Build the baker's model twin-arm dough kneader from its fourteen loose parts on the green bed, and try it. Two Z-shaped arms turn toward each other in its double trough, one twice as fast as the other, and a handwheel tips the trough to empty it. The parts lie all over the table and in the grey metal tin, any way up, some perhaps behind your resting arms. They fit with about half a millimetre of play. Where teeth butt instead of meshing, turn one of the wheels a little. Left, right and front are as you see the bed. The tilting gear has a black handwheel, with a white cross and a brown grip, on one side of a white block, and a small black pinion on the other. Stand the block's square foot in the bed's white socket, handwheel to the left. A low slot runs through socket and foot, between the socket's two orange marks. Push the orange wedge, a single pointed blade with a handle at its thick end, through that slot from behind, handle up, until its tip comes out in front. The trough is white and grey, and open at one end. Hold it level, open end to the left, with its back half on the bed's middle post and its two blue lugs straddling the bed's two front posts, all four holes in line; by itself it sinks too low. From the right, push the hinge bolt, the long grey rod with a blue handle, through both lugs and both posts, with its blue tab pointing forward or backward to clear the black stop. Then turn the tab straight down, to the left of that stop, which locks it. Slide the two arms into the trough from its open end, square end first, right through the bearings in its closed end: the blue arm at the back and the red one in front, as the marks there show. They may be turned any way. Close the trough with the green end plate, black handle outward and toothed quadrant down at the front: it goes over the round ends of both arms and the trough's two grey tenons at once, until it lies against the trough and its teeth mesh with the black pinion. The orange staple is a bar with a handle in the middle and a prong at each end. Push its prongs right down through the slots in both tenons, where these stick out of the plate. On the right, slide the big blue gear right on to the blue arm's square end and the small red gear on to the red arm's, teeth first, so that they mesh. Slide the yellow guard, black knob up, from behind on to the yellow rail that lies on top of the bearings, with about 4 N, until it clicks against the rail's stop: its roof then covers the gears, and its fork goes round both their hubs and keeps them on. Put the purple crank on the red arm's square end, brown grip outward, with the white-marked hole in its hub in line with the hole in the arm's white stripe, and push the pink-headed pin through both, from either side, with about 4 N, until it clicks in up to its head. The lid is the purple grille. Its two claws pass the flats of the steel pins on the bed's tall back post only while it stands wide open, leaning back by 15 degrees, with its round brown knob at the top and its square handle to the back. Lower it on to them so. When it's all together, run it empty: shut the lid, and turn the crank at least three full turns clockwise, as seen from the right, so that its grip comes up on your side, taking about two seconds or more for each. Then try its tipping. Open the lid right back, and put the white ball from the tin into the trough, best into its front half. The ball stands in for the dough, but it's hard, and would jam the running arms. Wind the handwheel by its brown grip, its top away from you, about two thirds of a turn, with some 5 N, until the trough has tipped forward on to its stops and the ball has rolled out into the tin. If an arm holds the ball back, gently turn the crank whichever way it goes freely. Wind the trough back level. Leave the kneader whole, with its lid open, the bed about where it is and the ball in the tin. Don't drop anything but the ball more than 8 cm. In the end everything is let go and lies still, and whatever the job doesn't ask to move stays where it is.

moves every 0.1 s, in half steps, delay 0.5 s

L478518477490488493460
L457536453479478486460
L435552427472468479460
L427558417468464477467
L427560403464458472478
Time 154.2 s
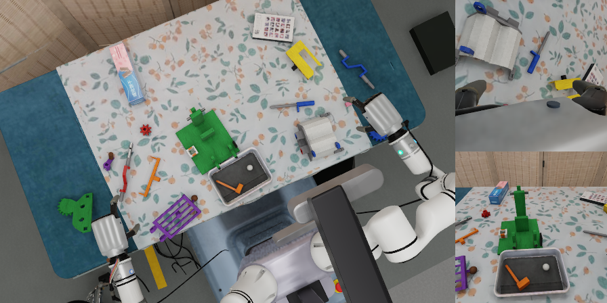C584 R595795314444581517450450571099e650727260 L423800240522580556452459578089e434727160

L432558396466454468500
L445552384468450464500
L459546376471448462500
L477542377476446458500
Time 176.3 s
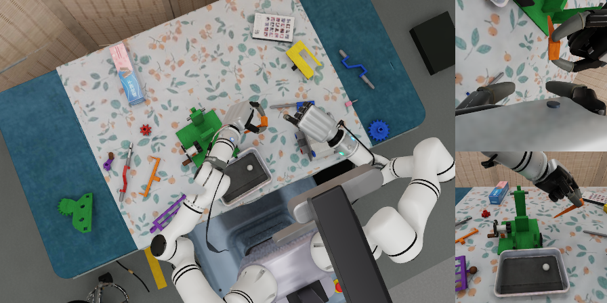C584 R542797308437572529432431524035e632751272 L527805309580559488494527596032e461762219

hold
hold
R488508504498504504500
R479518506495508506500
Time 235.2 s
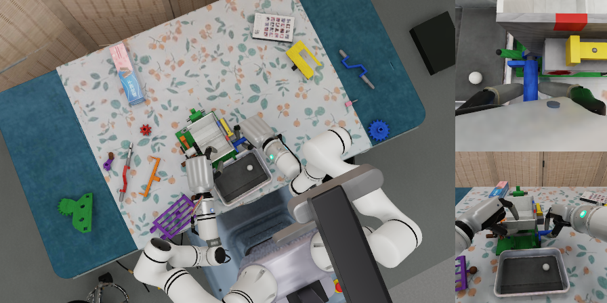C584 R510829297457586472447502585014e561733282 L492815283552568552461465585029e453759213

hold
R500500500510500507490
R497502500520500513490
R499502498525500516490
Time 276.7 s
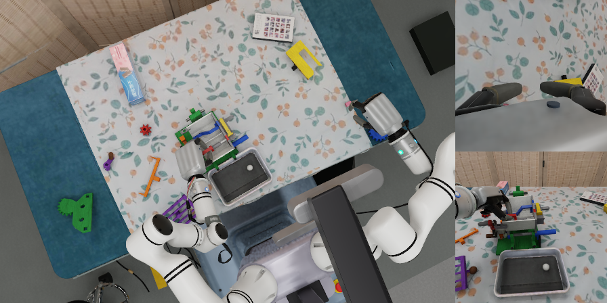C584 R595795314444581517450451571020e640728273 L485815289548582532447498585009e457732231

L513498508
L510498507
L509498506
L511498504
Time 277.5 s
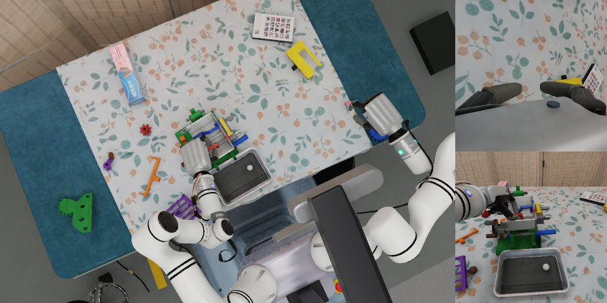C584 R595795314444581517450451571020e640728273 L489815292548582532447498585009e460733233

L513498508
L513498508
L514498509
L516498508
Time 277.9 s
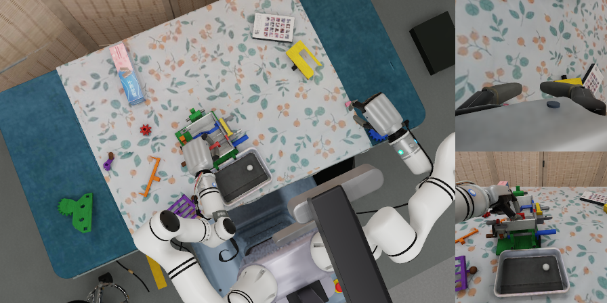C584 R595795314444581517450451571020e640728273 L490815292548582532447498585009e460733234

L515498506
L514498509
L513498508
L512498506
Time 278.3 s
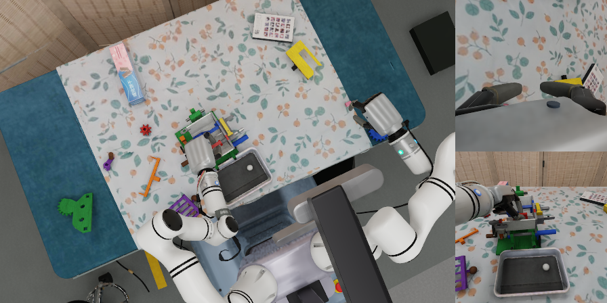C584 R595795314444581517450451571020e640728273 L492815294548582532447498585009e462734234

L509498506
L509498506
L509498506
L508500504
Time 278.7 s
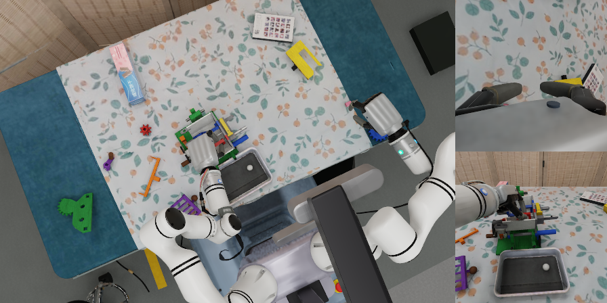C584 R595795314444581517450451571020e640728273 L494815295548582532447498585009e463734235

L507500502
L504498502
L504498502
L504498502
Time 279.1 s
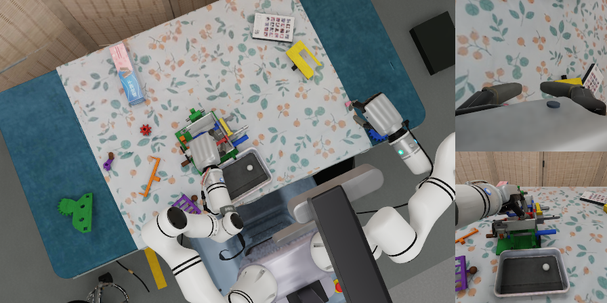C584 R595795314444581517450451571021e640728273 L495815296548582532447498585009e464734236

L504498502
L503498500
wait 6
L503500500500500500522
L503500500500500500522
L501500502500500500513
L494506495497498500505
L494506495
L495504496
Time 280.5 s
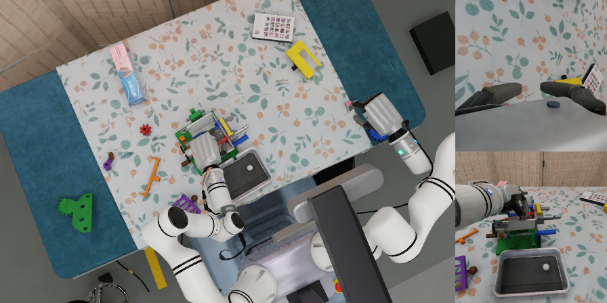C584 R595795314444581517450451571021e640728273 L496815296548582532447498585010e465734236

L496504498
L496502498
L496502498
hold
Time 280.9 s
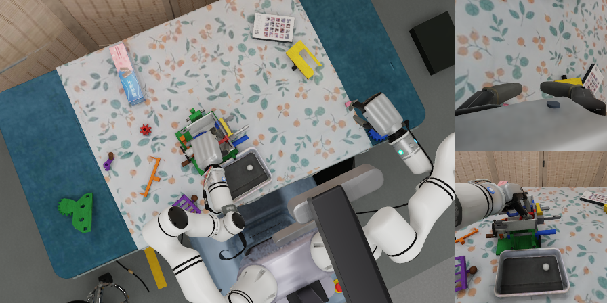C584 R595795314444581517450451571021e640728273 L497814296549581532447498585021e465734236

hold
hold
R467504502510488493500 L492486493
R435510504518476484500 L484472489
R400516503522464479500 L477462490
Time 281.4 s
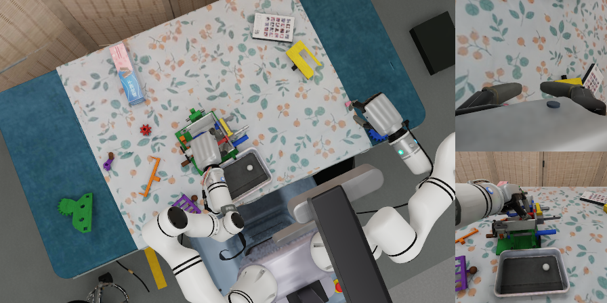C584 R595795314444581517450451571021e639729273 L496815296548581532447498585021e464733236

R387518503525460476500 L476460491
R372516496532454473500 L453466498502484496500
R364514492538452471500 L431472502502470489500
R360510483541450474500 L408472504502456483500
R362506479542450476500 L397470503502450479500
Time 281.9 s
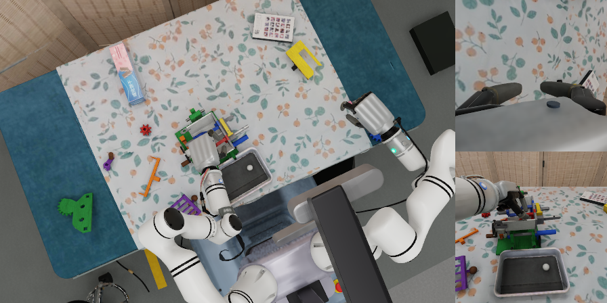C584 R585797315451585519435450558021e635729277 L494811294549582531447499585021e462730235

R368502472547450479500 L380464498502442476500
R374498465548450481500 L373460491504436475500
R379496456551452484500 L373462481506432475500
R382492454552452486500e434488512 L375462474506432475500e459486453
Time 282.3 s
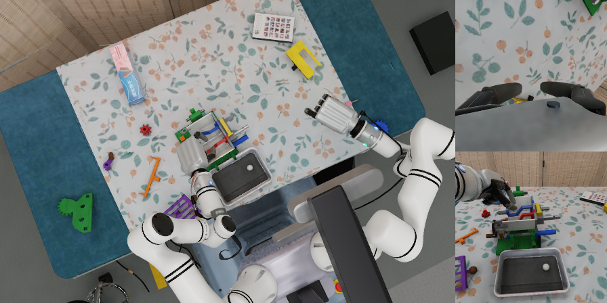C584 R559800314462588528413456520021e622729285 L481806293548578540433504574021e456725231

R388492444550454490500e437490510 L378476462509434476500e461496452
R392490444552454493500 L382484456512432476500
R398490434554454495500 L390500448510432477500
R402486433555454496500 L395504447514432479500
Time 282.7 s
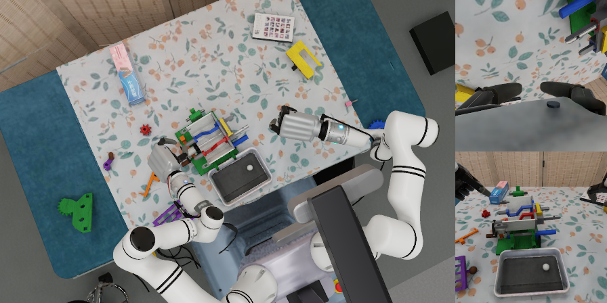C584 R534800308462580547408470475021e607728290 L457799290539570560410517539021e447721223

R411486425553454500500 L403510435514434479500
R414486422555452503500 L408510431516434481500
R422490416554452505500 L416512428517432482500
R425488414555454506500 L422514426520432483500
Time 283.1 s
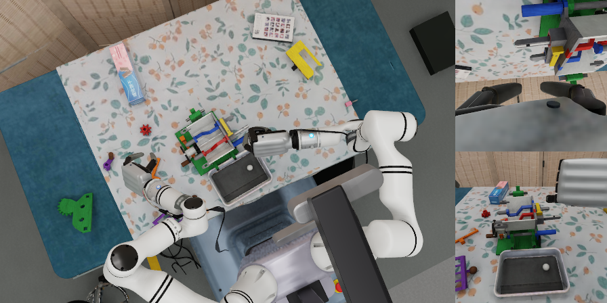C584 R511797296447558561423496436021e591725292 L431797280514559580407535491021e440721214

R434490409552454509500 L434528422520434483500e484536462
R441490405551452511500 L440538420518434484500
R453494411548456511500 L449550419518434484500
R457494417543460510500 L453554421519432486500
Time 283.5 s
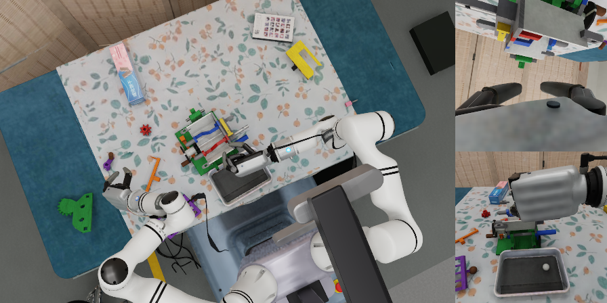C584 R496795283428535560444521420021e579722290 L415800268486550585423548459021e437724208

R465496431534466509500 L464558422520432487500
R471496439532470509500e470488480 L471558424522434489500
R483500465518484504500 L477554432520440490500
R493500488506494501500 L481548439518444491500
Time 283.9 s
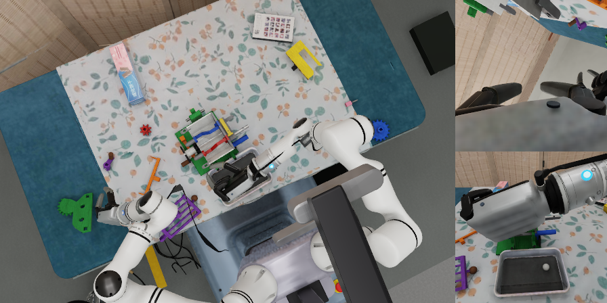C584 R484792265410509542468548419021e567718286 L402807252452542577455563437021e434730201

L485538451514454492500
L487534457512460493500
R502502496 L493518478508478497500
L500506493502494499500
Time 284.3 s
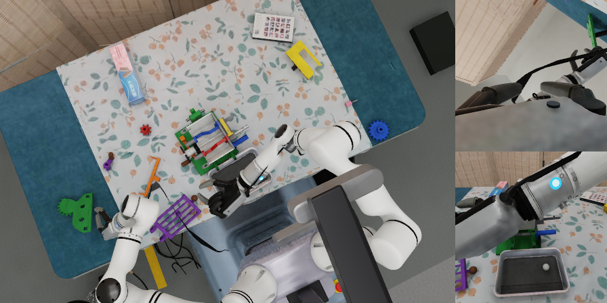C584 R478792254403497524480563425021e561716282 L395819234422537550495576435021e434738195

hold
hold
hold
L489502508
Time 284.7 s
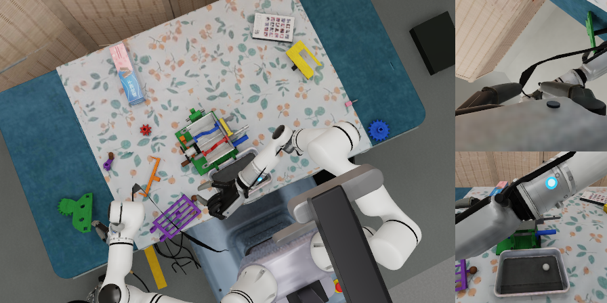C584 R478792254403497524480564425021e561716282 L393825227414538534512580441021e434742193

L478506514
L476506515502500503500
L487504510
L490504507
L488504507
L486504508
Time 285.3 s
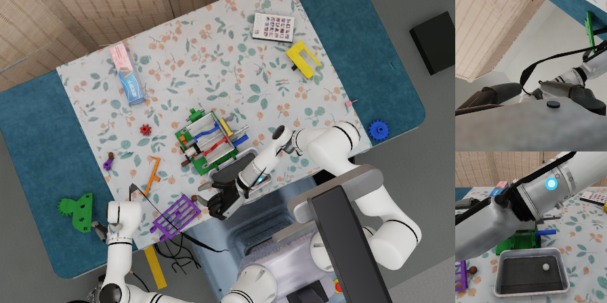C584 R478792254403498524480563425021e561716282 L390826229414538534511580441021e435743193

L486506505
L488506507
L489504506
L494502505
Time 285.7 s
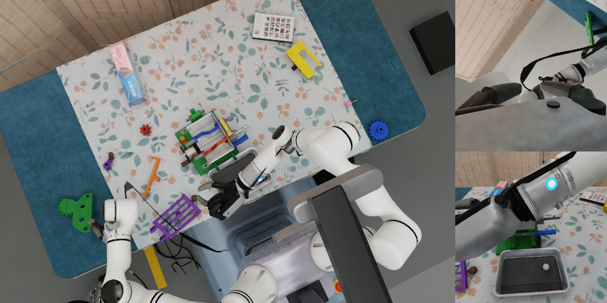C584 R478792254403498524480563425021e561716282 L388826230414537534511580441022e435743195

hold
L501500502500500500476
L501500502500500500476
L500500500500500500494
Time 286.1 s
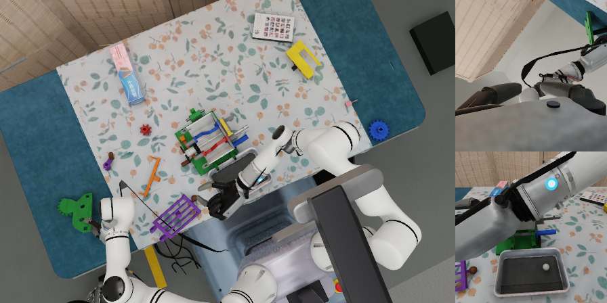C584 R478792254403498524480563425021e561716282 L386827231414537534511580441022e436744197

hold
hold
hold
hold
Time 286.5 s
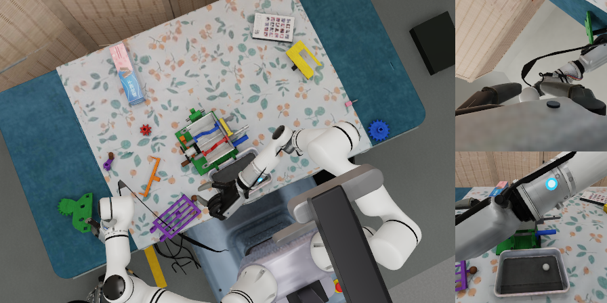C584 R478792254403498524480563425021e560716282 L386828231414537534511580441007e436744197

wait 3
R470498507 L500482500
R441498515 L500464500
R426494518 L497454500
R426496515 L499454498
R456496508 L514454505500514497497
R484498499 L531454512499528496497
L545446513498540494497
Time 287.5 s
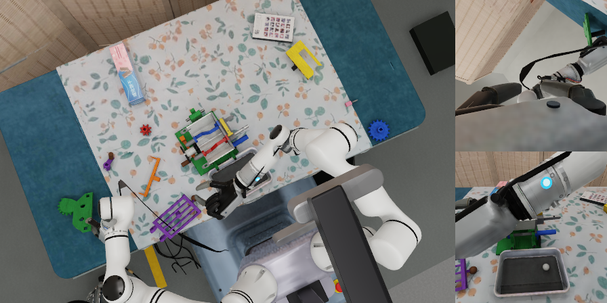C584 R473792256403499524480563425021e558718280 L386825231414537535511580441008e435742196

L552438519497548492497
L568428527493556488497
L585422533490560483497
L600428543484556479497
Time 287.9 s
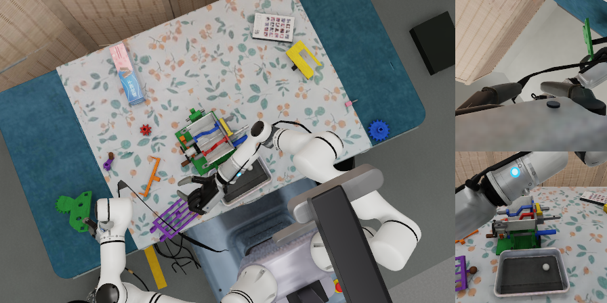C584 R464792257403498524480563425021e553721277 L390814233420539546504580440008e433734191

L605436546480552477497
L612446556480548473497
L611450554477542470497
L610460552478536467497
